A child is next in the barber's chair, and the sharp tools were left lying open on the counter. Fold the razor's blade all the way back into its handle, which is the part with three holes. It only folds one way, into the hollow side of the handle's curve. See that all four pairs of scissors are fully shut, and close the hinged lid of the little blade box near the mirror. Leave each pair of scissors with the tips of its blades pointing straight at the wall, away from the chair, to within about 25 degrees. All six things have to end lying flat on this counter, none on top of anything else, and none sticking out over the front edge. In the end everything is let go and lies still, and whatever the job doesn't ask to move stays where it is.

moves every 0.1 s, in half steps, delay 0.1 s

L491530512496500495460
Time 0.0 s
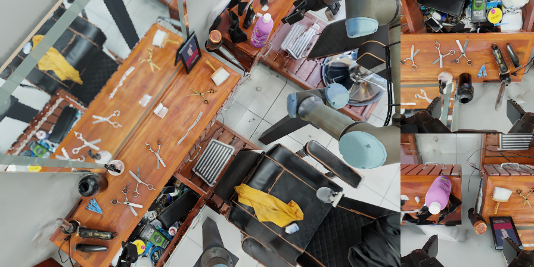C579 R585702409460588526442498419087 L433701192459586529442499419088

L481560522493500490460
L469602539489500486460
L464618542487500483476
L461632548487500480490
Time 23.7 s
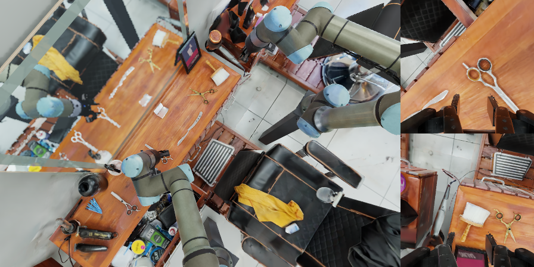C579 R545744386480597513459504409044 L454787282520594529403524489040

R402600447493486485500 L541484491555584513500
R402598444492486483500 L537486492552574516500
R403600446491486484500 L528488494544554514500
R402602444492486486500 L524492495534542512500
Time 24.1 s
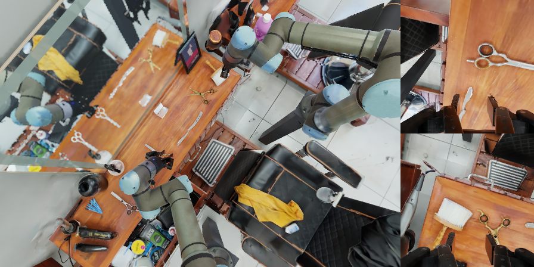C579 R525765375490599506469503405044 L462784281533582547413506550040

R404606447492486486500 L512498496518522507500
R407608448492486486500 L505500496507510502500
R424608460493490488500
R442606467496492491500
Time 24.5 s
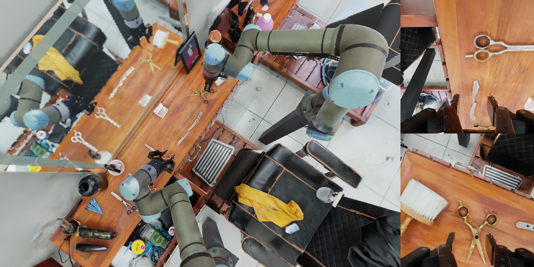C579 R508784366498600501477501403044 L464783280536579550418500558040

R469588483498496497500
R487572493
R500540500
R500520500
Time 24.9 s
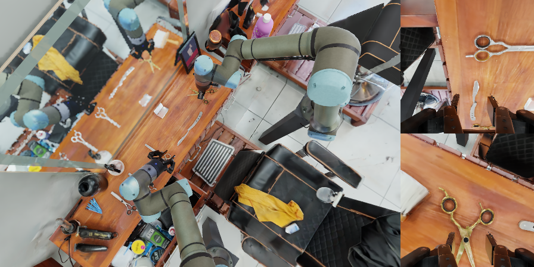C579 R504797364500600500479500402044 L464783280536579550418500558040

R502502499
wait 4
R499514506
R499528511500496500500
R501538512
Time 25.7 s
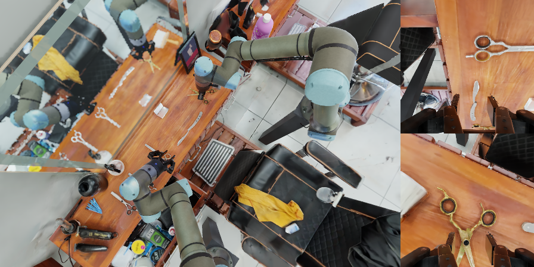C579 R504799364500600500479500402044 L464783280536579550419500558040

R502536506
R501524502
R501516502
R501506502
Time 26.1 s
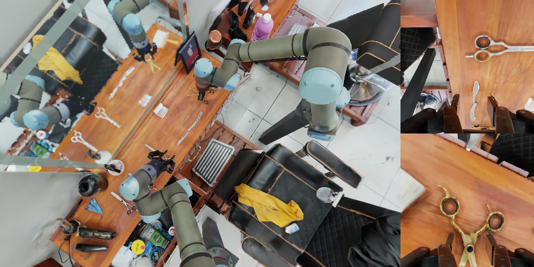C579 R504805365500600500481500402044 L464783280536579550419500558040

R501504502
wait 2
R500504500
R500504500
R500504500
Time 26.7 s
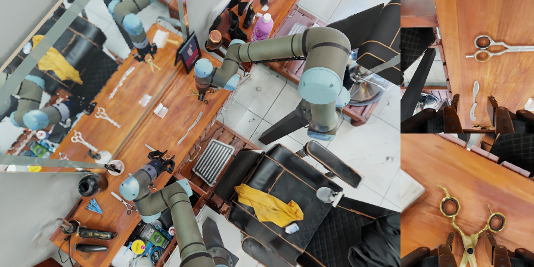C579 R504805365500600500481500402044 L464783280536579550419500558040

R500504500
R500504500
R500504500
R500504500
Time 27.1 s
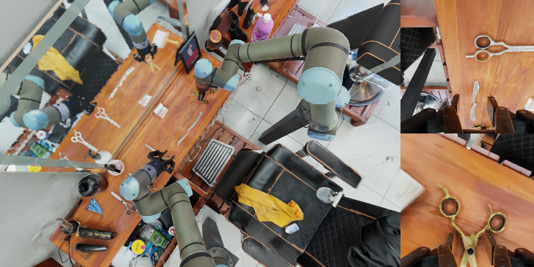C579 R504806365500600500481500402044 L464783280536579550419500558040

hold
R500504500
hold
R500504500
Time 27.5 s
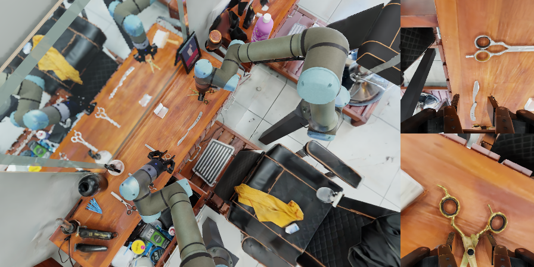C579 R504807365500600500481500402044 L464783280536579550419500558040

hold
R502504499
R502504499
R502504499
R500504500
R500504500
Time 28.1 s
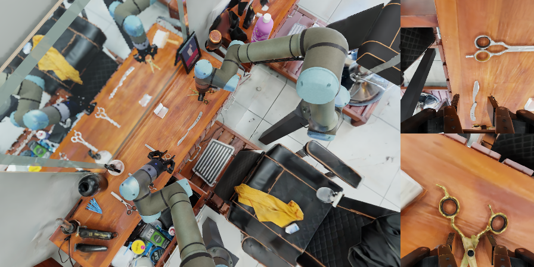C579 R504807365500600500481500402044 L464783280536579550419500558040

R502504499
R500500500
hold
R500498500
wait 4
R502498499500500500460
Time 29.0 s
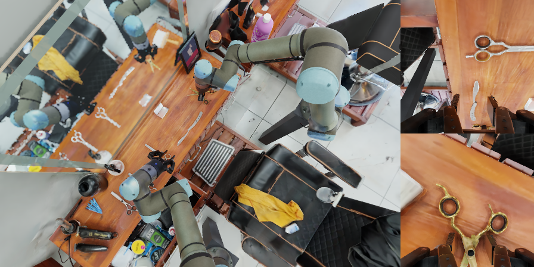C579 R504807365500600500481500402044 L464783280536579550419500558040

R502496499500500500460
R502496499500500500460
R502498499500500500474
R502500499500500500486
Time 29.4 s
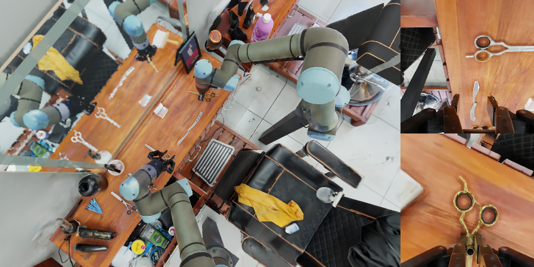C579 R504807365500600500481500402013 L464783280536579550419500558040

R502500499500500500486
R500486500500500500486
R500472500
R500466500
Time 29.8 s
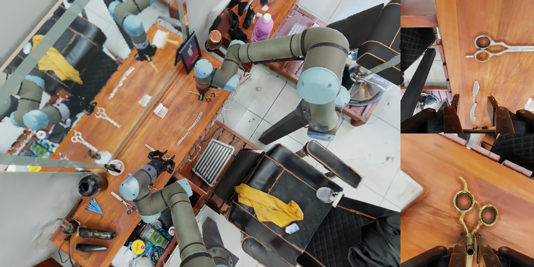C579 R505806365500600500481500402013 L464783280536579550419500558040

R498472501
R497486500
R497494500
hold
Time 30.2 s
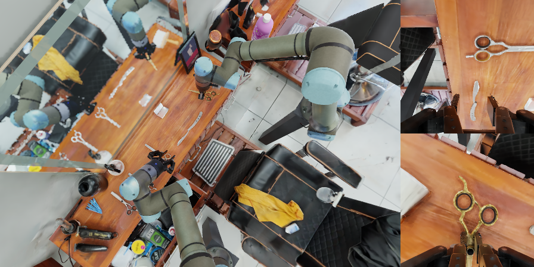C579 R505802365500600500481500402013 L464783280536579550419500558040

hold
R498498501500518500490
R498498501500536500490
R500502500500552500490
R500506500500554500490
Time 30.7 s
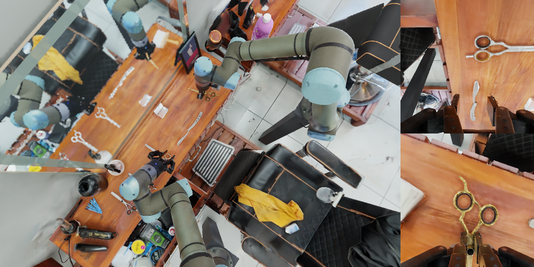C579 R504802365500600500467500406013 L464783280536579550419500558040

R500520500500538500490
R500536500500520500490
R502532499
R502520499
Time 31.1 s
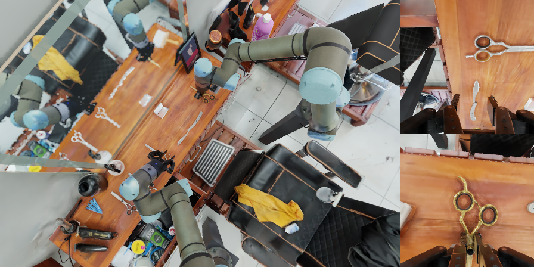C579 R504805365500600500448500415013 L464783280536579550419500558040

R502506499
R502506499
hold
hold
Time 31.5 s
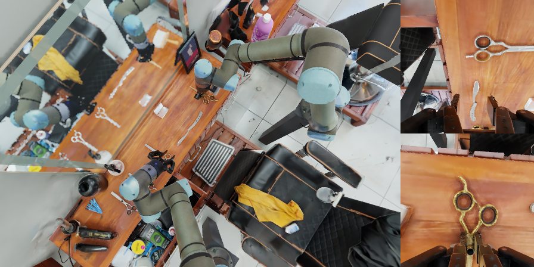C579 R504806365499600500447500415013 L464783280536579550419500558040

hold
hold
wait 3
R500498500500500500527
R500498500500500500527
